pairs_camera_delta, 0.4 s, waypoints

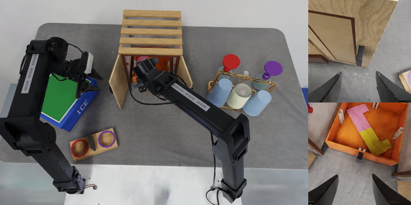R -13 -92 815, -9 -20 98, 97 -26 4, 44. L -210 -70 746, 64 30 71, 1 92 -40, 44. Camera 855, 1 -40 -92

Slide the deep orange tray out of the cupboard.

R: position x=-3 y=+9 z=+85 rotation rx=+6.2 ry=+2.2 rz=+16.8 grip=+1 | L: grip=+1
